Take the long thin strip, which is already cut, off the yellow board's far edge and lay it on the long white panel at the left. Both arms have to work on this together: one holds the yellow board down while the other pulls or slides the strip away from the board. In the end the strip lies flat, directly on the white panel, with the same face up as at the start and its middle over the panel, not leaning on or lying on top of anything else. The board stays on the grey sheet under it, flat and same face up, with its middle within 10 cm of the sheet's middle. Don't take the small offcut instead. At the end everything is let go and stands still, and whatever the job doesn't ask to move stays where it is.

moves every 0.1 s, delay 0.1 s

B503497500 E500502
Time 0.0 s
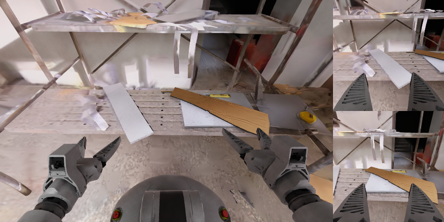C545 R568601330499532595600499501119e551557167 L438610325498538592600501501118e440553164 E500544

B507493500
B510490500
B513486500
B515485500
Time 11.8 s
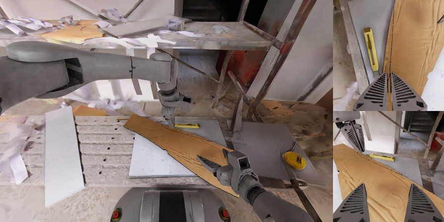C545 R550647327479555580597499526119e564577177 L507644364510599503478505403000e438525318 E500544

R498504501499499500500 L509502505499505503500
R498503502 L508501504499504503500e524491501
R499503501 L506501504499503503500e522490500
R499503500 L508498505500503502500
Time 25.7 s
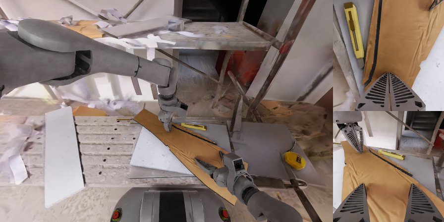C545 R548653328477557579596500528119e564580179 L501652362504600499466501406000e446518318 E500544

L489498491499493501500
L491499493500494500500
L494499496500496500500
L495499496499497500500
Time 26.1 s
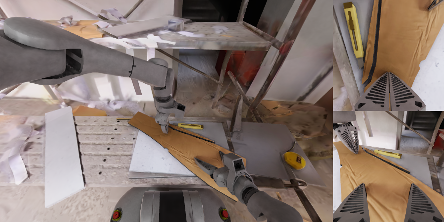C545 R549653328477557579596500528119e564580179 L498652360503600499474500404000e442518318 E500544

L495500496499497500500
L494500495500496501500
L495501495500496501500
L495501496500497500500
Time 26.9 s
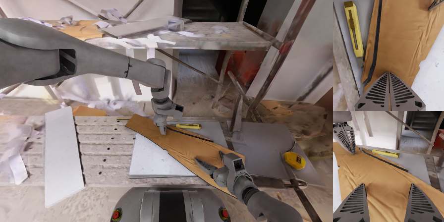C545 R549653328477557579596500528119e564580179 L496652358504600500479501402000e438518318 E500544

L498501498
L500500500500500500500
hold
L500499500
L500498500
L500497500
L500497500
L500497500
L500498500
L500498500
L500498500
L500498500
L500498500
L500498500
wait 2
L499498499
L498499498500498500500
L497499497
L497499497500497500500
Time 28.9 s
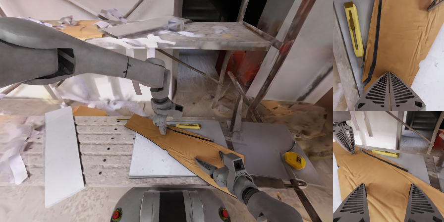C545 R549653328477557579596500528119e564580179 L495651357504600500480501402000e438517318 E500544

L498499497
L499499498
L513491500499501500500
L528483501499502500500
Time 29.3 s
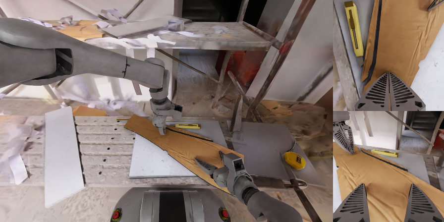C545 R549653328477557579596500528119e564580179 L496651356503600500482500402000e439517318 E500544

L539486504500504500500
L539494505501504500500
L537498504501504500500
L537499502500504500500
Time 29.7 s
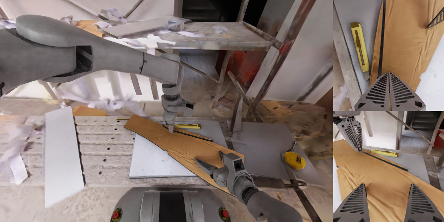C545 R549653328478557579596500527119e564580179 L510648358503600499477500403000e451517318 E500544

L540499503500505500500
L538499503500505499500
L534500502500504499500e528511495
L529500502
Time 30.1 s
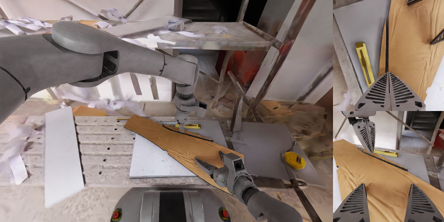C545 R549653328478557579596500527119e564580179 L523648360503600499472500404000e463520317 E500544

L525501499500502500500
L521500500
L517499501500502500500
L513500501
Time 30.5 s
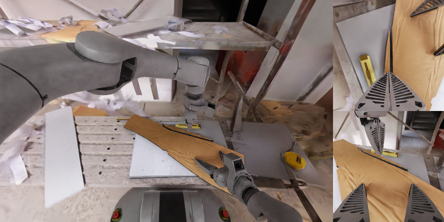C545 R549653328478557579596500527119e564580179 L530648360503600499470500404000e471522315 E500544

L508503501
L504505500500502500500
L503505500
L503505501
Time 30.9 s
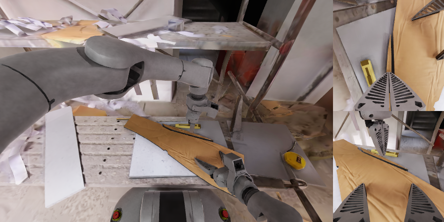C545 R549653328478557579596500527119e564580179 L533649360503600499469500405000e475524313 E500544

L503505501
L503505500
L502503500
hold
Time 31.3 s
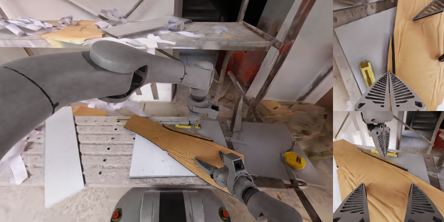C545 R549653328478557579596500527119e564580179 L534652360503600499468500405000e476525313 E500544

hold
hold
hold
hold
hold
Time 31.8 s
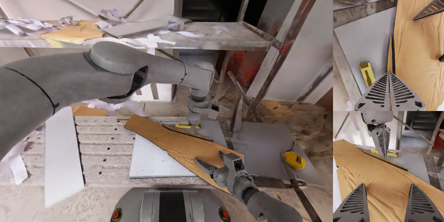C545 R549653328478557579596500527119e564580179 L534652360503600499468500405000e476526313 E500544

L500500499
L501501498
L501503498
L500504500
L500505500
L500505500
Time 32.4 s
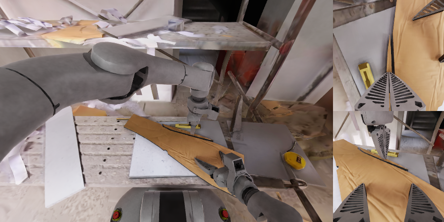C545 R549653328478557579596500527119e564580179 L535653359503600498468499405000e477526313 E500544

L500504500
L500504500
L501504501500499500500
L501504502500498500500
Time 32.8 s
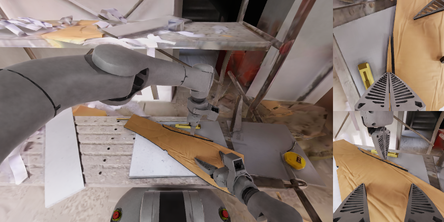C545 R549653328478557579596500527119e564580179 L535654359503600499469500405000e477527312 E500544

L502504503500496500500
L502503505500495500500
L502501505500495500500
L501499504500495500500
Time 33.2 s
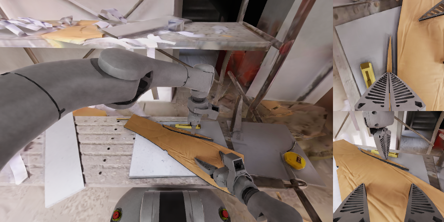C545 R549653328478557579596500527119e564580179 L535654361503600499474500404000e480528311 E500544

L501499503500496500500
L501501502500497500500
L501501500
L501502499
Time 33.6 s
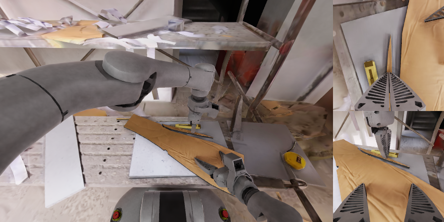C545 R549653328478557579596500527119e564580179 L535654363503600500477500403000e482529310 E500544

L501503498
L501503498
L500500500
hold
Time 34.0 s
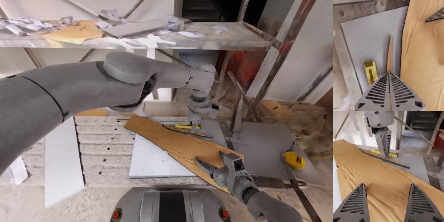C545 R549653328478557579596500527119e564580179 L536653362503600499478500403000e482528310 E500544

L500499500
L501498500
L501499499
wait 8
L500495500
L500490500
L500490501500500500514
L499493501500500500509
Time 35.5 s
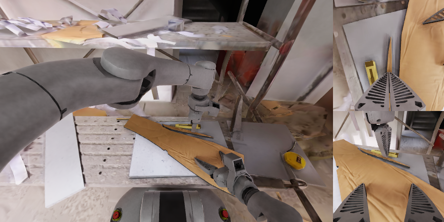C545 R549653328478557579596500527119e564580179 L536651363503600499478500403002e481527311 E500544

L499497500500500500525
L499499500500500500519
L500500500500500500511
hold
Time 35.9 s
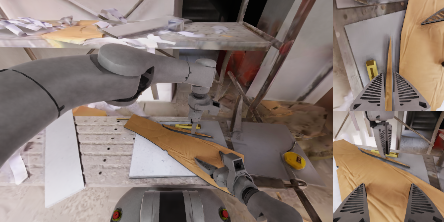C545 R549653328478557579596500527119e564580179 L535650362503600499477500403026e480526311 E500544

hold
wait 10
L500504500500501500500
L499507500500502500500
L499509499
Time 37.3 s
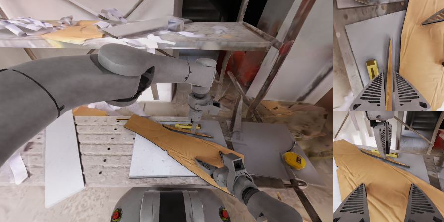C545 R549653328478557579596500527119e564580179 L536650362503600499477500403026e480526311 E500544

L498509499
L498509500
L498507500
L498507500
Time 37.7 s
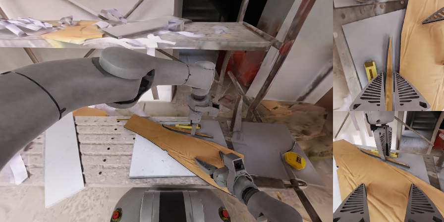C545 R549653328478557579596500527119e564580179 L536652362503600499477500403026e480527311 E500544

L499508501
L499507501
L499505499500502501495
L498503499500502501495
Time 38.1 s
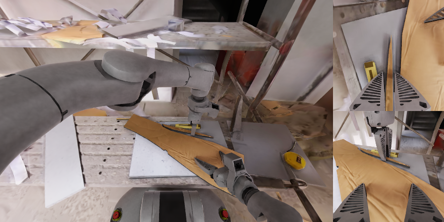C545 R549653328478557579596500527119e564580179 L536653363503600500476500403025e481528310 E500544

L498503499500501500492
L498503499500501500492
L498502500500501501492
L499501500500500500493
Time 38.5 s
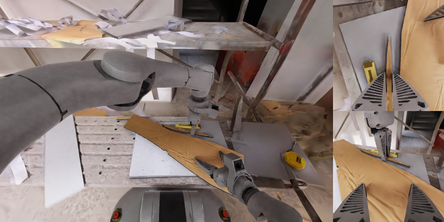C545 R549653328478557579596500527119e564580179 L535654362503600500475500403014e481529310 E500544

L500502499499500500495
L500502499499500500495
L501501499500501500495
L499501500500500500495
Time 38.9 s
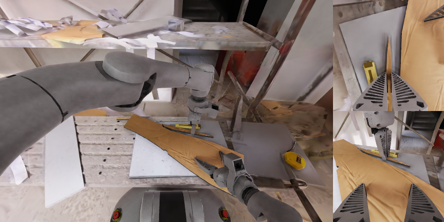C545 R549653328478557579596500527119e564580179 L536654362503600499475500403009e481529310 E500544

L499500501500500500506
hold
hold
hold
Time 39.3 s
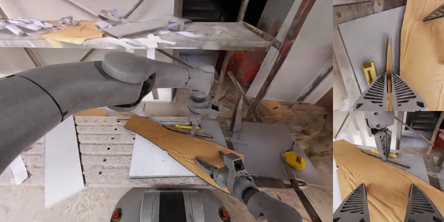C545 R549653328478557579596500527119e564580179 L536654362503600499475500403009e481529310 E500544

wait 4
L500496500
L500491500
L499481499
L499473498
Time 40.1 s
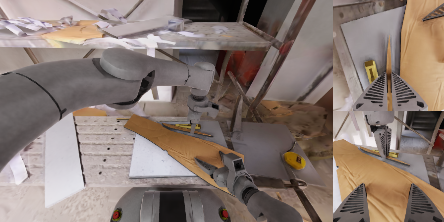C545 R549653328478557579596500527119e564580179 L535650362503600499474500403009e479526311 E500544

L495471499
L492473499
L495484499
L499494500
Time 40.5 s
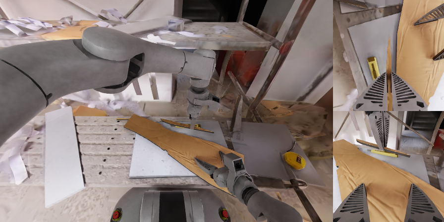C545 R549653328478557579596500527119e564580179 L533641362503600500475500403009e475520313 E500544

L501499498
L502500497
L502500497
L502500497
hold
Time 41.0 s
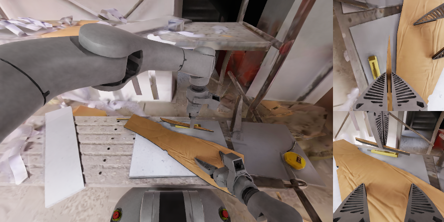C545 R549653328478557579596500527119e564580179 L533641362503600499475500403009e473518314 E500544

hold
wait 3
L485501499500501500500
L470502497500503500500
L463502499500504500500
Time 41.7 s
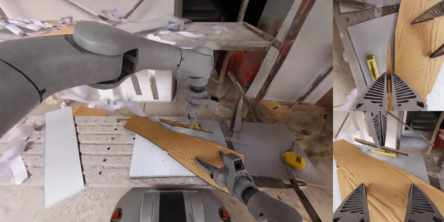C545 R549653328478557579596500527119e564580179 L530641361503600499473500404009e469518315 E500544

L461502499500504500500
L462502498500504500500
L463502498500504500500
R501499499 L464502498500504500500
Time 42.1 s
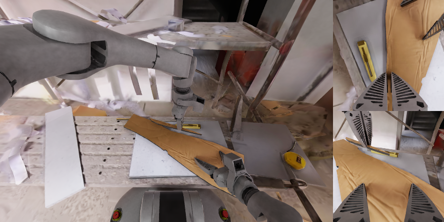C545 R549653328478557579596500527119e564580179 L515641359503600498468499405009e454514318 E500544

R501497499 L462502499500504500500
R501496499 L463502500501505500500
R502491497 L464502500501505500500
R503486495 L463501499501505500500
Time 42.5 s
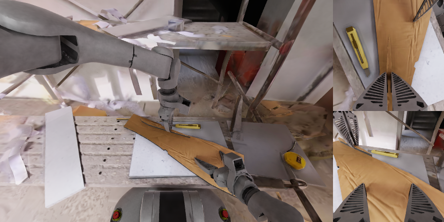C545 R549651327478557579596499527119e564579178 L499642357503600498462499408009e439511317 E500544

R502485493 L464501500501504499500
R502485491 L464501499500504499500
R502484489 L463502499500504500500
R502485488 L464502498500505500500
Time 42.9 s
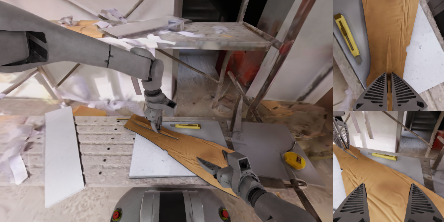C545 R550645324478557579596499527119e564575175 L485642355503600498457499410009e427509314 E500544

R502487487 L464501497500505500500
R502489488 L463501497500505500500
R502489489 L464501497500504500500e470501487
R501492494 L463501497500504500500e470502486
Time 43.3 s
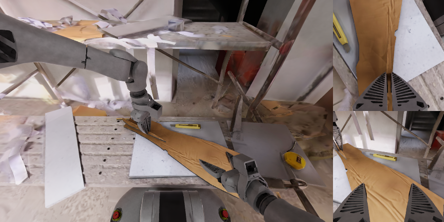C545 R551641320478557579596499527119e564570171 L470642354503600498451499413009e417507310 E500544

R500496498 L463503495500504499500
R500497501 L464503495500504500500
R500497501 L464502496500505500500
R499497501 L463502496499505500500
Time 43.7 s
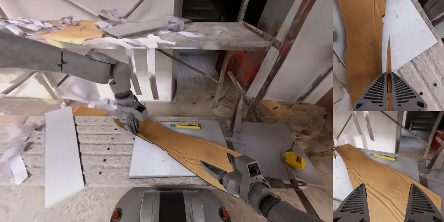C545 R551640319478558579596499527119e564568170 L456643352503600497446500416009e406507304 E500544

R499497501 L464502496499504500500
R500498501 L463501498500504500500
L461502497500505500500
L462502497500504500500
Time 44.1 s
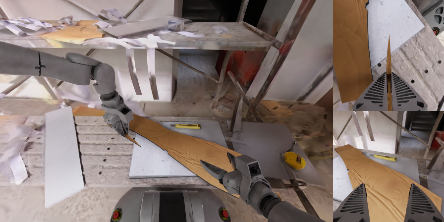C545 R551640319478557579596500527119e564568170 L442644350504600496440499420009e399507297 E500544

L462502497500504500500
L461502496500504500500
L462502496500504500500
L462502496500504500500
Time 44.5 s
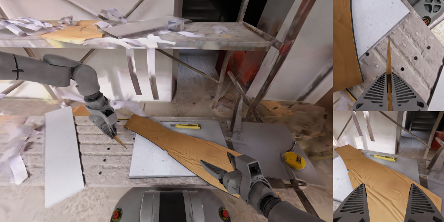C545 R551639319478557579596500527119e564568170 L428644349504600496436500423009e393508291 E500544

L461502495500504500500
L462503495499504500500
L462503495499504500500
L461503495500505501500
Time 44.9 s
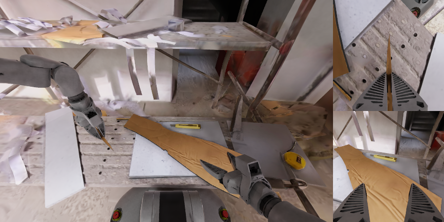C545 R551639319478557579596500527119e564568170 L414644347504600496432500427009e389509286 E500544

L463503495500505501500
L463503495500504500500
L461503494499504500500
L462504493499504500500e500502501
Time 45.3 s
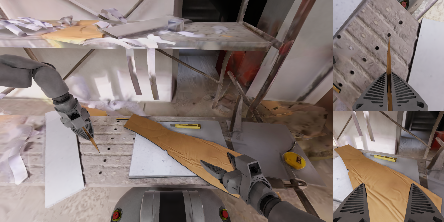C545 R551639319478557579596500527119e564568170 L399644346504600496427500431009e388510284 E500544

L462505493499505500500
L462502495499505501500
L463503493499504501500
L464504493499505500500
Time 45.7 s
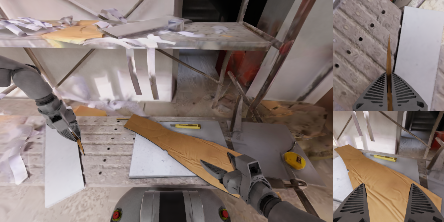C545 R551639319478557579596500527119e564568170 L385645344504600496424500436009e388511285 E500544

L463504493499505500500
L466504492499504501500
L478503493
L483503494499502500500
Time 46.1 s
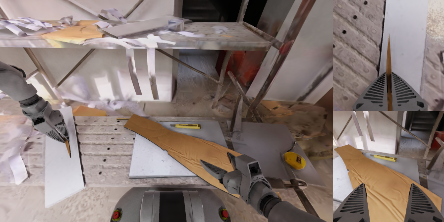C545 R551639319478557579596500527119e564568170 L373646342504600496421500439009e390514288 E500544

L482503495499503500500
L482503493498503500500
L486503494
L488503494
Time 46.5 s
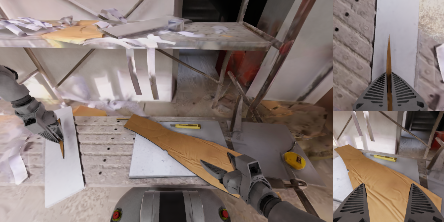C545 R551639319478557579596500527119e564568170 L367646342504600496419501442009e392515291 E500544

L490503494
L492502495499502501500
L493502495
L495502496
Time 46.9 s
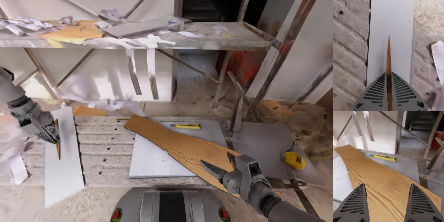C545 R551639319478557579596500527119e564568170 L364646341504600496418500443009e394517294 E500544

L494502495e508504509
L493502495e509504511
L495498503
L497499501
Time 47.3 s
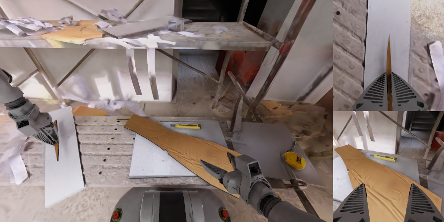C545 R551639319478557579596500527119e564568170 L362647341504600496418501443009e395517295 E500544

L497501496
L497501496
L497501496
L497501495
L498501496
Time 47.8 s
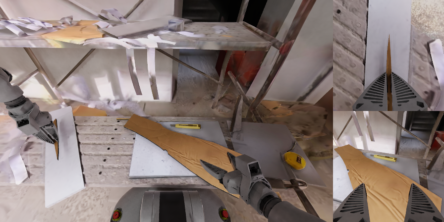C545 R551639319478557579596500527119e564568170 L362646341503600495418500443009e396517296 E500544

L499501497
L499501498
hold
hold
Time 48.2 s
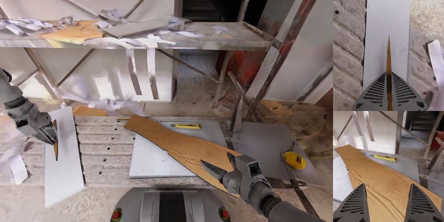C545 R551639319478557579596500527119e564568170 L361646340503600495418500443009e396518296 E500544

hold
L500506500e505506506
L500510500e507509508
L501509506
L502507505
L501506503
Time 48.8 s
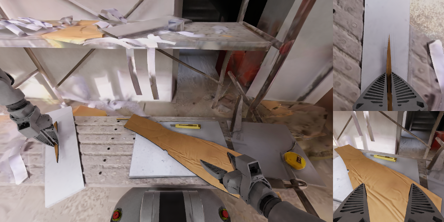C545 R551639319478557579596500527119e564568170 L361650339503600494417499444009e397519298 E500544

L500506503
L500507503
L499506503
L499505503
